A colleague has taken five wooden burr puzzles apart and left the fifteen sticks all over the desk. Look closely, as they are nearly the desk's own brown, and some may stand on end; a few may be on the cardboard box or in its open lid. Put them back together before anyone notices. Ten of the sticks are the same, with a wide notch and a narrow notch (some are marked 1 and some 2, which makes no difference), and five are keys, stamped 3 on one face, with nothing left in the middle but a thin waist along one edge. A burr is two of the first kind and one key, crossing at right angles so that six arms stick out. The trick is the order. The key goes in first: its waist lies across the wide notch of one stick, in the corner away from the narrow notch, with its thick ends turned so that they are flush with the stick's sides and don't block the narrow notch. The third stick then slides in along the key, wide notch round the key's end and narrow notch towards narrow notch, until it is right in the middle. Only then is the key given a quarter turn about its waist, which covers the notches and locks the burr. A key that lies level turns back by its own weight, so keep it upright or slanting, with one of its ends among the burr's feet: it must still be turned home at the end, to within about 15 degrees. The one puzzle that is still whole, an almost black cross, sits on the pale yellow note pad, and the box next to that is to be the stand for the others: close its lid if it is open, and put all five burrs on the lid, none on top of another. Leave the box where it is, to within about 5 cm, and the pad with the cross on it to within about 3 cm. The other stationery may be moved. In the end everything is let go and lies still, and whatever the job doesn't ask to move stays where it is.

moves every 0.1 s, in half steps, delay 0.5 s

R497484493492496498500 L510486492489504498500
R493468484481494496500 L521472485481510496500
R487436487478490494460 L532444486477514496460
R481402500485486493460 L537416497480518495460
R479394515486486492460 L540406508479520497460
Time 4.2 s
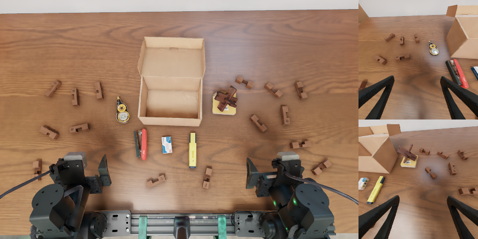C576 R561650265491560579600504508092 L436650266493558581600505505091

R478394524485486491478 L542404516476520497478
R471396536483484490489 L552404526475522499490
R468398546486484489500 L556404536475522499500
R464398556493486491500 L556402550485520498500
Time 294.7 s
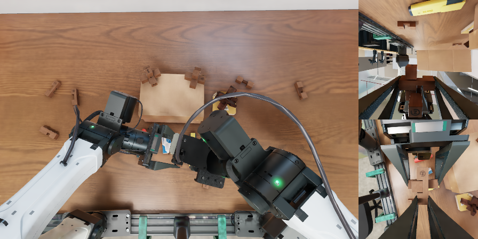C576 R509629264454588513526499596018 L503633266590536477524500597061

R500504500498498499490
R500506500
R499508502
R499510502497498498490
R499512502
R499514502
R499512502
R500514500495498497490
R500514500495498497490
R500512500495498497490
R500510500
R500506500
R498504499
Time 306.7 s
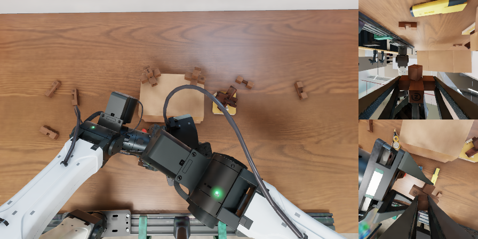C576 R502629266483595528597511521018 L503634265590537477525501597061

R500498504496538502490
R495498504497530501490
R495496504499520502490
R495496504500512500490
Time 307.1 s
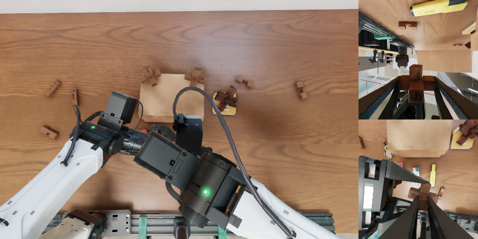C576 R502629266490595528599511495018 L503634265590537477525501597061

R495496504
R493496503
R493496503
R496498502
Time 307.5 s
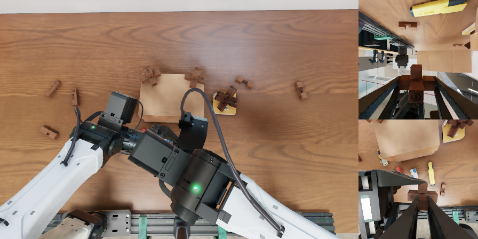C576 R503629267495596528597511479018 L503634265590537477525501597061

R497498501
R496498500
R496500500
hold
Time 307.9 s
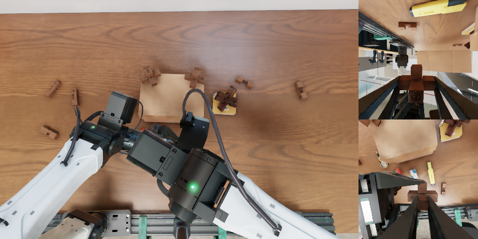C576 R503629267496596528596511476018 L503634266590537477525501597061

hold
hold
L500500500500500500528
L500500500500500500528
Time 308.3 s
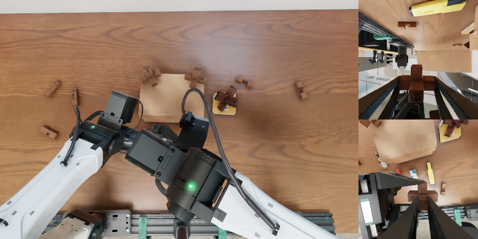C576 R503629267497596528596511476018 L503633266590537477525501597061

L498502499500500500523
R502492504 L493522496498496508500
R504490505 L493526496498496511500
R504490505 L493526496498496511500
R504490505 L477522500498496511500
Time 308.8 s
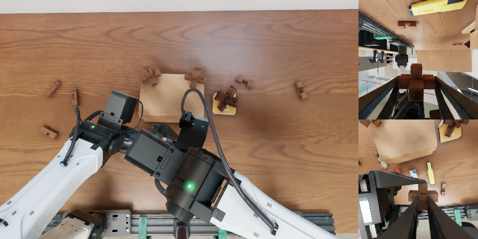C576 R502630266497596526597509476018 L504631266591533476526499597087

R502490504 L465512504499496509500
R502490504 L449496516504498505500
R502492504 L445480530514502499500
R502494504 L442492530529510506500
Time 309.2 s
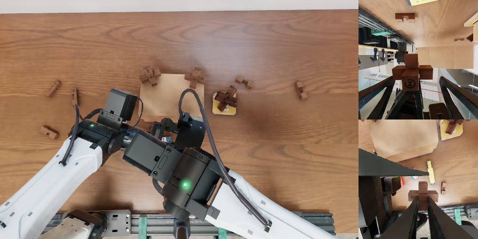C576 R502630266497597526597509476018 L504630266591533476526499597087

R501498503 L442510523541518513500
L445526521547520523500
L448534525546520528500
L451540524542520535464
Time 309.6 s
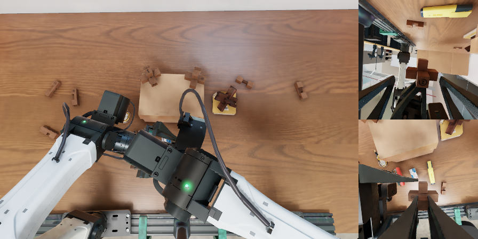C576 R502629266496596527597510476018 L496630265590536475522513597087

L448544520537520539464
L446548519535518542483
L444548520536516545500
R493494519499492497490 L442546523538516546500
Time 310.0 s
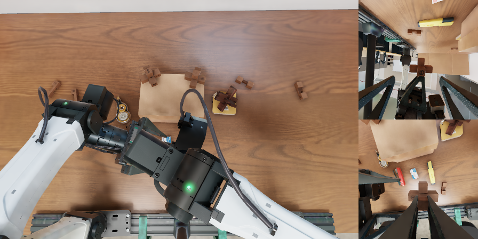C576 R502629266496596527597511476018 L488631267585546476527500596087

R486488536499482495490 L439546524538514546500
R475482562499478495490 L436550525534514548500
R473488572498478492490 L431554522531512549500
R477496577495478492490 L430554519527510549500
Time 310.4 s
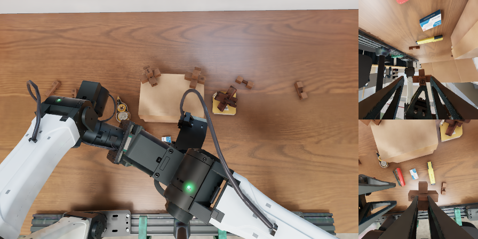C576 R502629266496596527597511476018 L482637268573564478536491593052

R477498577495478492490 L430552516523510547500
R484502558494480494490 L442540512518508539500
R486506559494480494490 L443538513517506538500
R489506565494482494490 L441536516518506539500
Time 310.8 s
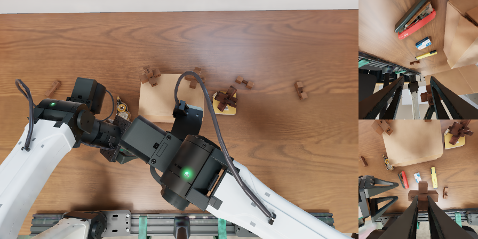C576 R499625275494595530598511482018 L475643273558581489544481588052

R489508565494484494490 L444532515518506536500
R494514569496484495490 L442532514517506538500
R494516571498486496490 L440530515518506539500
R496516572499488497490 L440528515517506538500
